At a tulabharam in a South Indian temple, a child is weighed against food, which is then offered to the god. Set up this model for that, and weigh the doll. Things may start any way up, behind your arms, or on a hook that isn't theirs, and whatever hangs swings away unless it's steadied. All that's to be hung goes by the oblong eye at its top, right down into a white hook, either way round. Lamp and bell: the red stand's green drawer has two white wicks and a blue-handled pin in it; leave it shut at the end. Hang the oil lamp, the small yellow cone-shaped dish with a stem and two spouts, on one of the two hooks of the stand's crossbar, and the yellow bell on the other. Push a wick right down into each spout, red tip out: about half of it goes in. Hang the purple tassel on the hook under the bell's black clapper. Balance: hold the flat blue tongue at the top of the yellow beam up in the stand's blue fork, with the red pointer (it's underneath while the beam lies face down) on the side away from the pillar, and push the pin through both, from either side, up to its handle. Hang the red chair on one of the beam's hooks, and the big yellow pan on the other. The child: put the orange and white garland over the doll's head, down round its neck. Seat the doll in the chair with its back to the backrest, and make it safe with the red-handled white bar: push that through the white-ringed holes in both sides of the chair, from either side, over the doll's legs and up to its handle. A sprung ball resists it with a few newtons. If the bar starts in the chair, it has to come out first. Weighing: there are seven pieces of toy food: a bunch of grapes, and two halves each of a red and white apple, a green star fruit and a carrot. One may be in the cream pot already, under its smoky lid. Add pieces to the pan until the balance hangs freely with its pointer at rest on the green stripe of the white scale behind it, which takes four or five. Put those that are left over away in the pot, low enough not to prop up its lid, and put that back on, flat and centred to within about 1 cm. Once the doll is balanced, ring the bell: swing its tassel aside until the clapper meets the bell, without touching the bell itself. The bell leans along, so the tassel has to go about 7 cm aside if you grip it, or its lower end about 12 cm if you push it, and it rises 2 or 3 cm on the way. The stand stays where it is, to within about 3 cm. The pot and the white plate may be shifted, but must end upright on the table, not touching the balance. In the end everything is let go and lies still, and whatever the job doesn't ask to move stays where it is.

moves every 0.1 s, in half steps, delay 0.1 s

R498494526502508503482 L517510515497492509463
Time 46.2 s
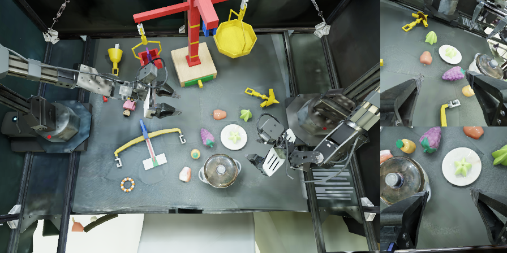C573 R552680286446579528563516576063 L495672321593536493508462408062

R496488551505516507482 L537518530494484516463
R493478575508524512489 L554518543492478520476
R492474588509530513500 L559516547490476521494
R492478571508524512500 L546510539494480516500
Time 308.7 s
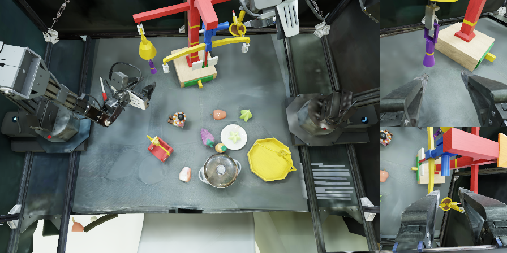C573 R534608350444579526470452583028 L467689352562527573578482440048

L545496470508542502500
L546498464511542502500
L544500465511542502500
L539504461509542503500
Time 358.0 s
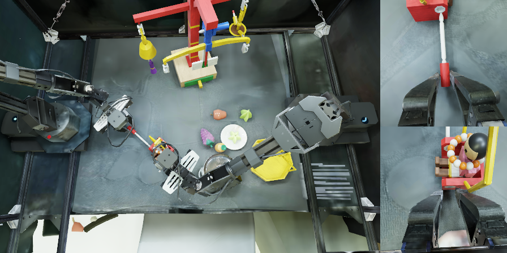C573 R481703278444572542561502579017 L447702309544583465434504425012

R496498508 L491488504501494497490
L495490503
L499492503
R501500494 L501494502
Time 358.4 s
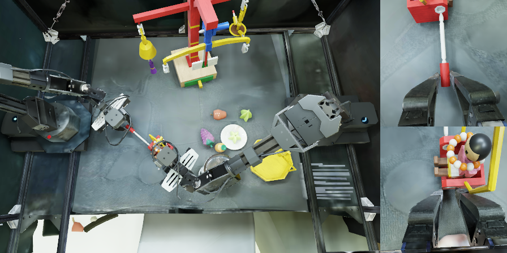C573 R481703280444571542562502579017 L446701310545583467435504424012

R501500494 L501496502
R501500494 L501496502
R501500494 L501496502
R501500494 L501496502
R501500494
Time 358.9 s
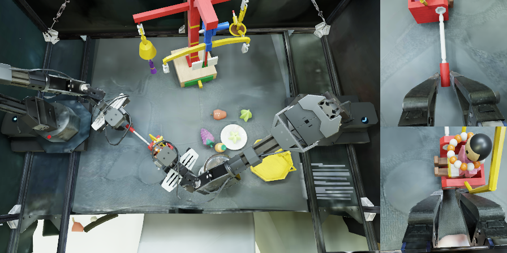C573 R481703280444571542562502579017 L446700310545583467435505424012

R501502494
R501500494
R501500494
R501498494
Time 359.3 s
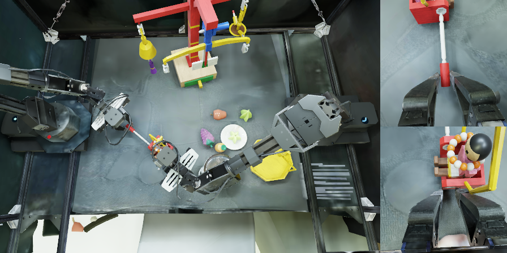C573 R481703280444571542562501579017 L446700310546583467436505424012

R502502496
R501498494
hold
hold
R501498494
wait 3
L497502499
L491504497501498502490
L491504497
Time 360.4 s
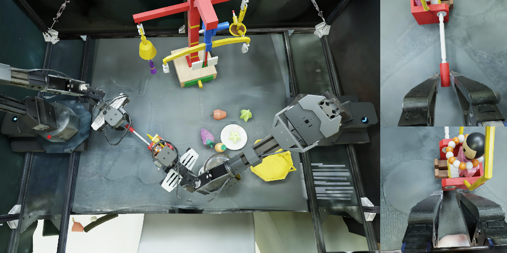C573 R481703280444571542562502579017 L446700310546583467436504423013

L491506497501498502490
L493504497
L498502497
hold
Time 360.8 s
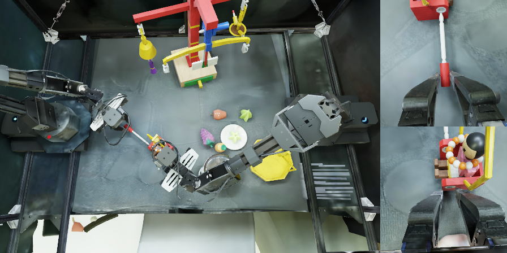C573 R481703280444571542562502579017 L445701310546583468437505422012

hold
L498502497
hold
L501502497
L501504497501502502490
L499504498
hold
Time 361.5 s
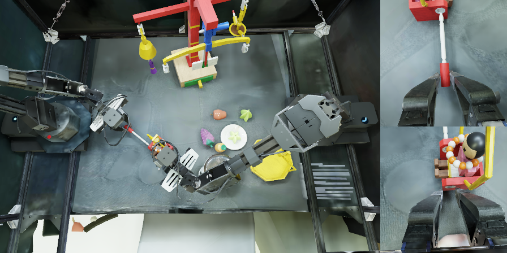C573 R481703280444571542562502579017 L445701310545583468437505423012

hold
hold
hold
hold
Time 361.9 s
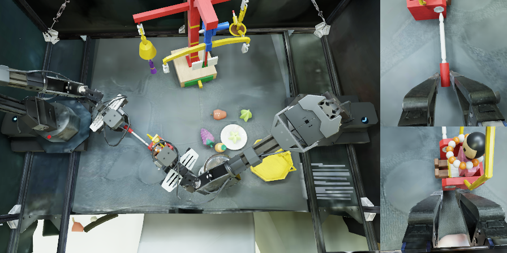C573 R481703280444571542562502579017 L444701310545584468437504423013

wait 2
L504498502
L507498503
L506498505
L503500505
L502500503
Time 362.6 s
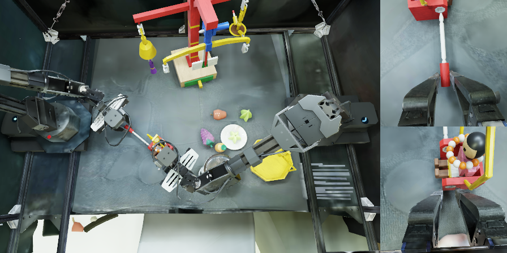C573 R481703280444571542562502579017 L445701310544584468436504423013

hold
hold
hold
hold
hold
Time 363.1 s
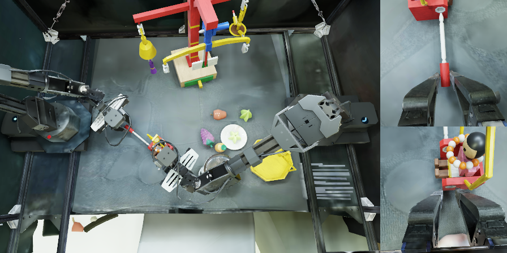C573 R481703280444571542562502579017 L445701310545584468437504423012

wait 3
L503500498
L503500493
L504500492500498500490
L506500491
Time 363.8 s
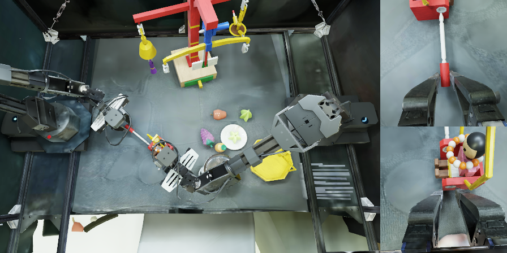C573 R481703280444571542562502579017 L445701310545583468437504422013

L508500490
L506500491
L508500490
L509500489
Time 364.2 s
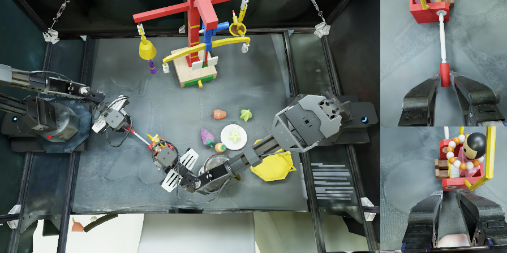C573 R481703280444571542561502579017 L446701309545583468438504422012

L513500487
L514500488
L509500492
R499500506 L505500494
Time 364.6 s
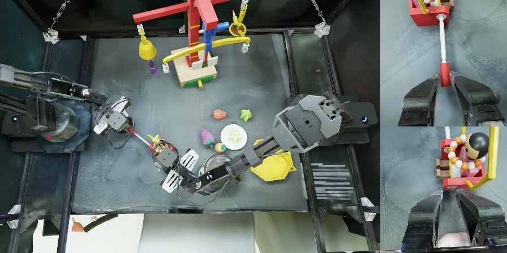C573 R481703279444571542561502579017 L448701308545583469438504422012

R498500508 L504500495
R497498507 L502500496
R498500504 L504498495
R499500506 L504498495
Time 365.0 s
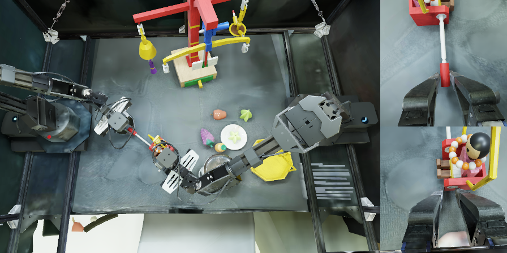C573 R481703279444571542561502579017 L448702307545583469438504422012

R497498507 L502498496
R499500506 L504498495
R499500506 L502498496
R499500506 L502498496
R499500506 L502498496
R497498507 L503498498
R498500504 L502498496
R498500504 L503498498
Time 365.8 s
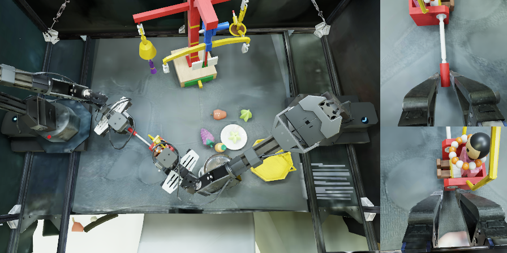C573 R481703279444571542561502579017 L448702307545584469438504422012

R501502504
hold
hold
hold
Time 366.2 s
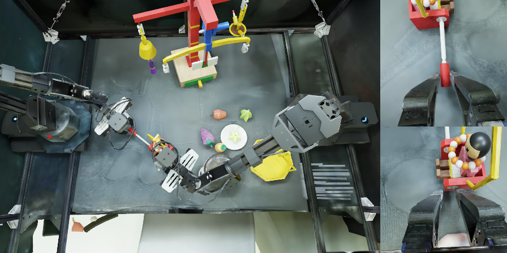C573 R480703280444571542561502579017 L449701307545583469438505422012

hold
R502500496
R502500496
R505502497503494501500
R509504499507488503500
R509502499507490503500
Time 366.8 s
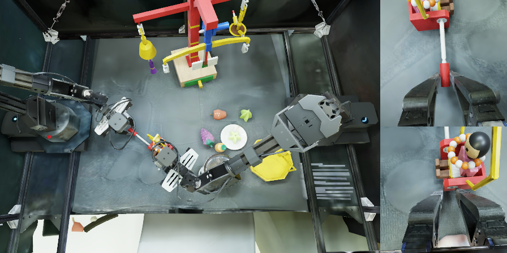C573 R481703280442570542559501580017 L449701307545583468438504422012

R508502497503494501500
R507500495
R506500491
R504500492
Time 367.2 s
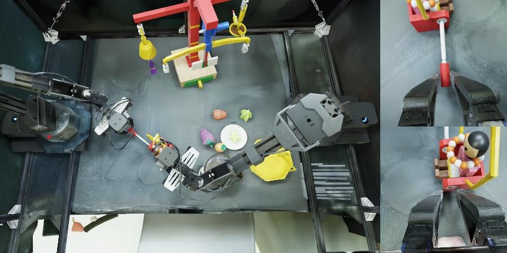C573 R481703281441569542558500582017 L449701307545583468438504422012

R504500492
R504500492
R503500493
R503500491
R503500493
R502502496
R503500493
R501500497
R502502496
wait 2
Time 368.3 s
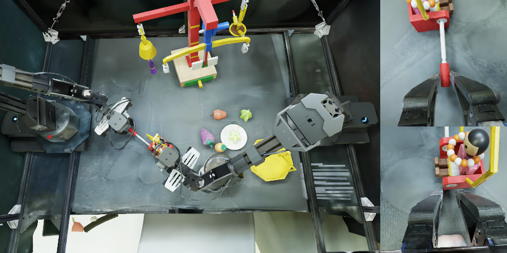C573 R482703280441570541557500582017 L449701307545583468438504422012

L505500494501498502490
L513498487
L519498485
L519498485
R497500507 L519500485503498501490
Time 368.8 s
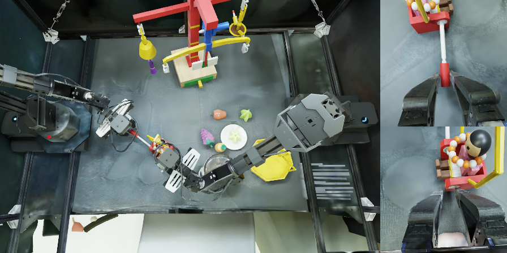C573 R482703279441570541557500582017 L451701305545584469438504421013

R497500507 L522498483
R497498509 L522498483
R497498509 L523496484500500500490
R497498509 L523496484
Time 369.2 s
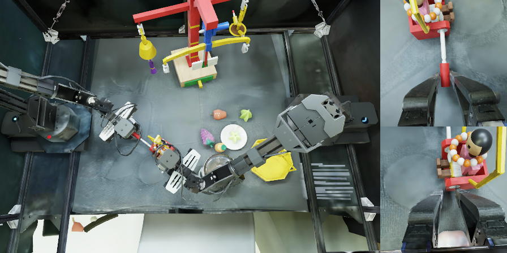C573 R482704279441570541557500582017 L454701302544584470439504421012

R496498508 L522496483502498499490
R498500508 L520498486
R497498507 L518496490
R496500505 L516496492
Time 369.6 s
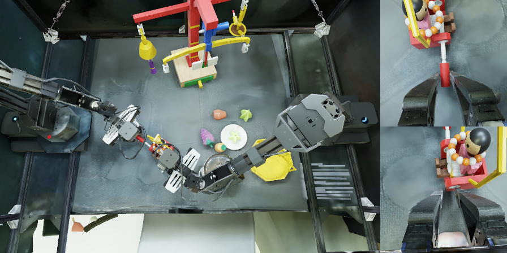C573 R482703280441570541557500582017 L456701300545585471440504420013

L516496492
L513496491
L515494490
L515496490
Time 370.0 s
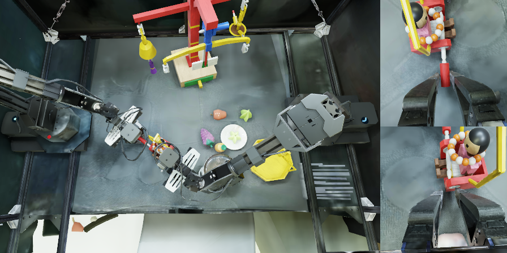C573 R482703280441570541557500582017 L458701299545585471440504420013

L517496489
L518496490
L523494487
L523494484
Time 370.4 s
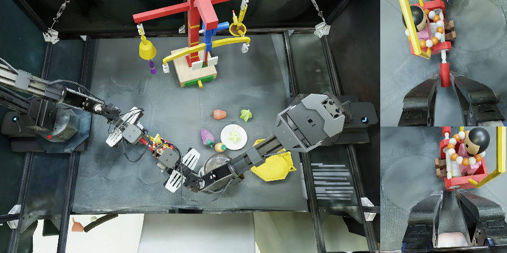C573 R482704279441570541557500582017 L459702298544585471440504420012

R497498502 L525492483
R496498505 L525492483
R493496512 L528492481
R492496513 L526490485
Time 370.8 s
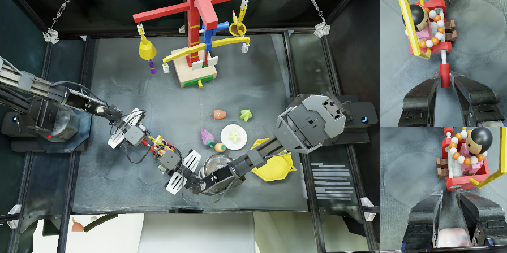C573 R483704278441570540557500582017 L460702297544585471440504420012

R490496517 L523490487
R491498518 L519490489
R489496520 L521488488
R489496520 L519488489
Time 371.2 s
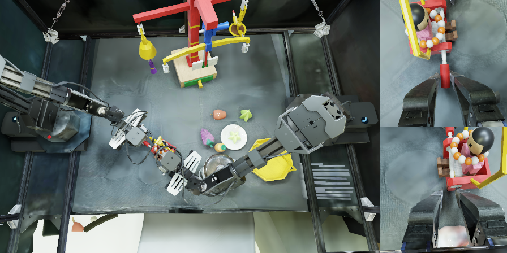C573 R483704277441570540556500583017 L461703297543585471440503420012

R489496520 L518488488
R489496520 L518488490
R489496520 L519488489
R489496520 L519488489
R489496520 L519488489
R489498522 L517488489
R489496520 L517488489
R489496520 L519488489
R492496524501500502500 L519488489
R494494526500498500500 L519488489
R495494532500498500500 L518488490
R493492536 L516488492
R497492538498500501500 L516488492
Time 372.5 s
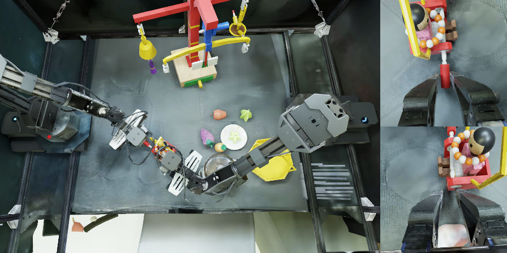C573 R484704277440571537554501584017 L461703296543585471441503420012

R495488539498498501500 L513490491
R493488536 L515488490
R491490533 L512488489
R489492534 L510490490
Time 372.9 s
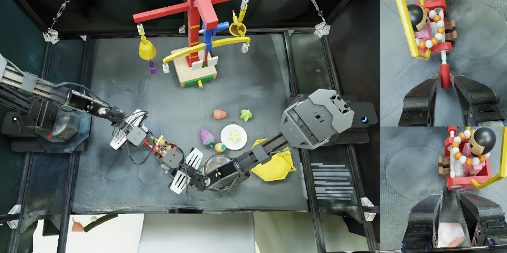C573 R485703277440572534551503586017 L462702296544585472441503419012

R489492534 L510490490
R488492535 L510490490
R490492536 L510490490
R488490535 L512490492
R489492537503506501500 L512488492
R488492535 L510490490
R489492537 L509492492
R488492535503506501500 L510490490
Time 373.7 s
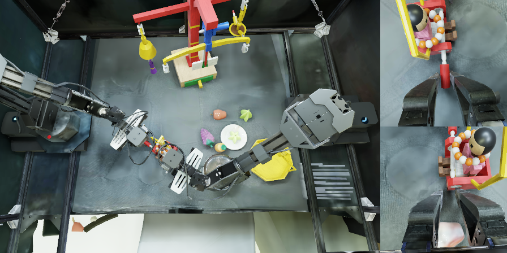C573 R485703277440572534551502586017 L462702296544585472441503419012

R488492535503506501500 L510490490
R488492535503506501500 L512490492
R491494526501504502500 L508490494
R494496519 L504492495499502498490
R495498513501502502500 L503492498
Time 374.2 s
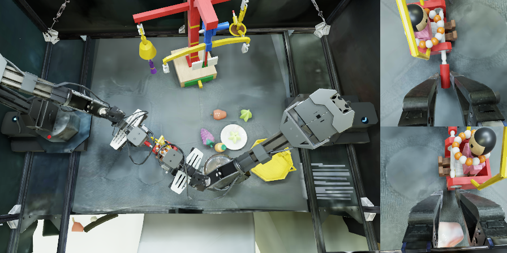C573 R485703277440572534551502586017 L462702296544585472441503419012

R497498509 L502494499
R497500507500500500500 L502494499
R499500503 L500494500502500499490
R502500499 L499494503
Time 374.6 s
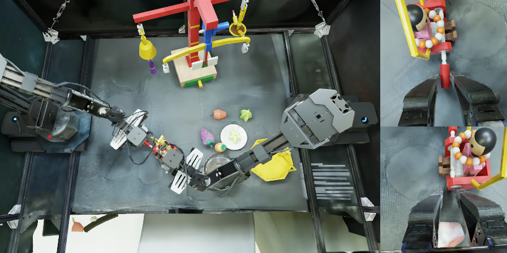C573 R485703277439572534551502586017 L462702296544585471441503419012

L498496504
L496494505
L496494505
R502500496 L495494506
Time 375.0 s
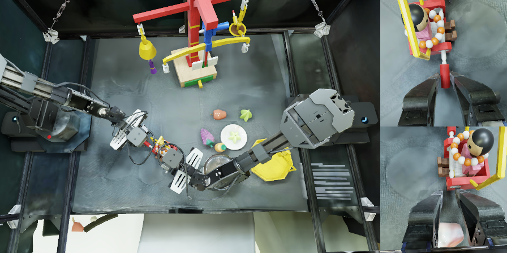C573 R485703278439572534551502586017 L462702296543585471441503419013

L495494503
L495496503
L495496503
L495496503
R502502496 L496496505
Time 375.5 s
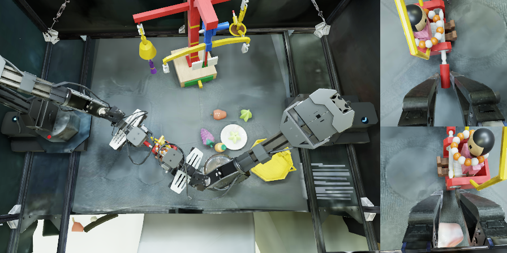C573 R485703278440572534551502586017 L462702296544585471441504419013

R499500496 L495502503
L497502502
L498504504
hold
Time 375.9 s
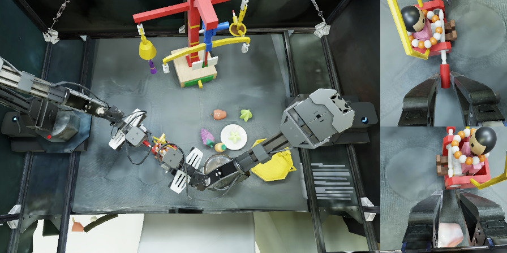C573 R485703278439572534551502586017 L461701296544585471441504419013

R501500494
hold
R499500496
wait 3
L498500497501498502490
L495500496502496506490
L495500493503494505490
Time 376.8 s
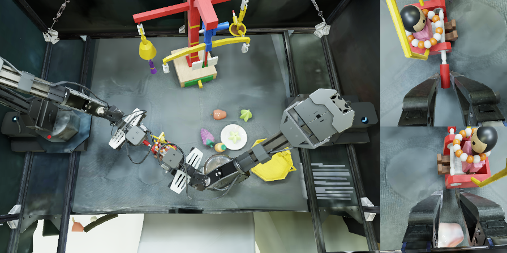C573 R485703278439572534551502586017 L460702297543586473444502418012

L497496492505496504490
L503494493507496503490
L503494493505496504490
L502494492507498503490
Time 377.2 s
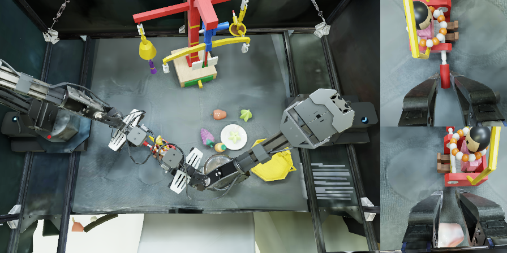C573 R485703278439572534551502586017 L459702297541588477448502414012

L500496493505498504490
L503496493
L504496495
L504496495
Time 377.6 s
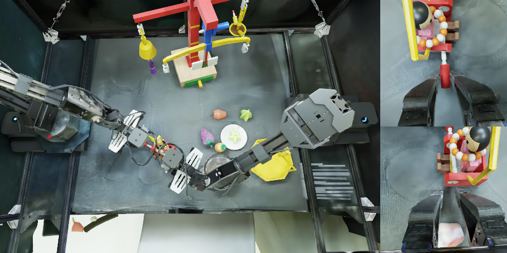C573 R485703278439572534551502586017 L459702296540589479450502413013

L504496492
L503496493
L504496495
L504498495
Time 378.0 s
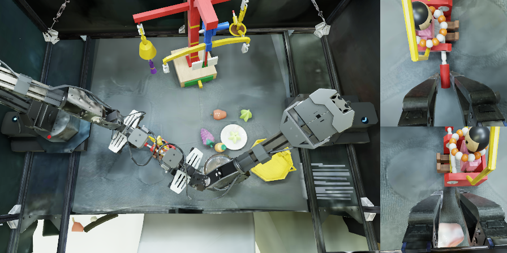C573 R485703278439572534551502586017 L459702296540589479450502414013

L505496497
L504496499
L504498502
L504498502
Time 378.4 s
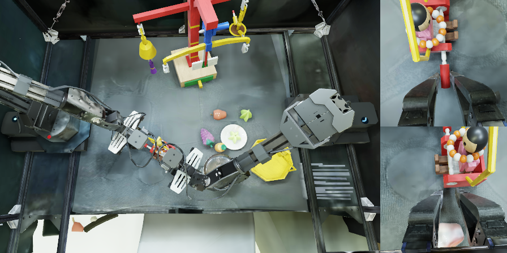C573 R485703278439572534551502586017 L459701295540589479449502414013

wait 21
R501498504
R501500509501498502500
R502500511
R503498512
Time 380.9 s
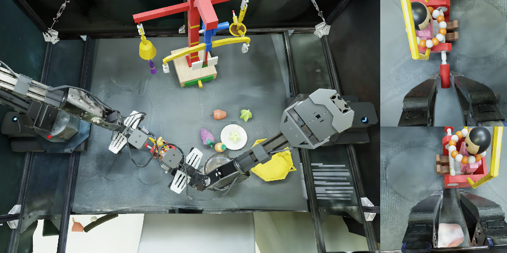C573 R485703278439571534550502587017 L459701296540589479449503414012

R501494516501500502500
R500492514
R501492512
R501492509
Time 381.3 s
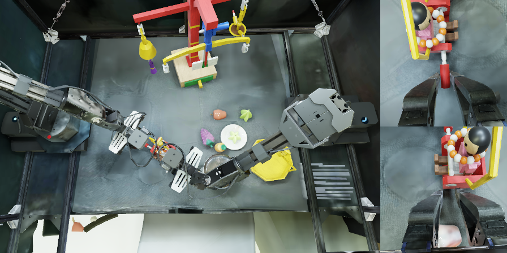C573 R485704278438571534549501587017 L459701296540589479449503414012

R503492508
R501490509
R500492507
R499492506
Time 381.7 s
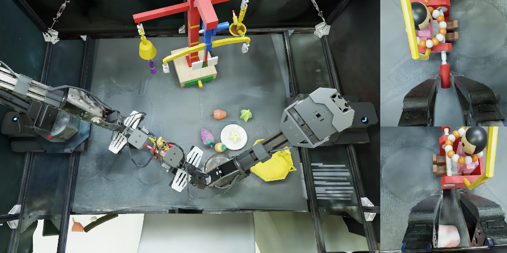C573 R485704279439571534550501587017 L459701296540589479449503414012

R498494501
hold
hold
hold
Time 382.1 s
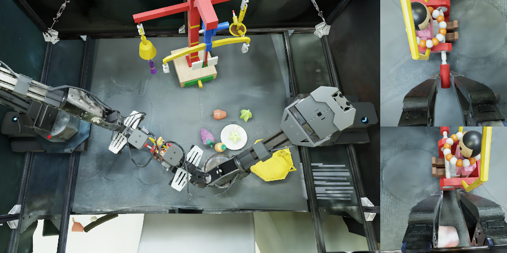C573 R485703280438571534550502587017 L459701296540589479449503414012

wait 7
L502500499
L503500498500502500490
L508500497
L509500496499504498490
L512500497
L512500497
L514502495
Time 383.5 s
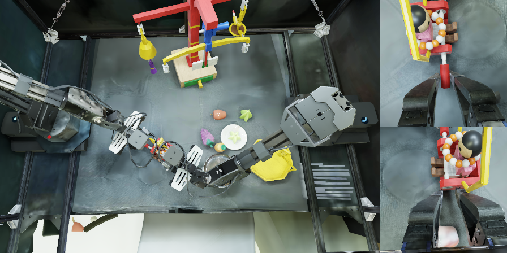C573 R485703280438571534550502587017 L460701295541589478447503415012

L516502492500502500490
L517502489
L517502489
L515502487
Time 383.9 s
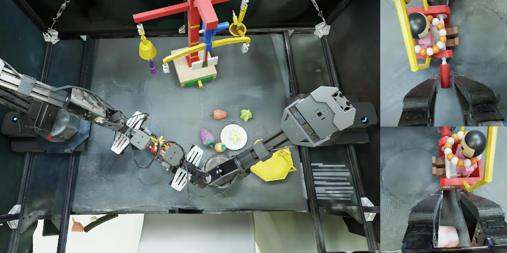C573 R485703280438571534550502587017 L462701294541589478447503415013

L518500488
L517502489
L518502488
L512502489
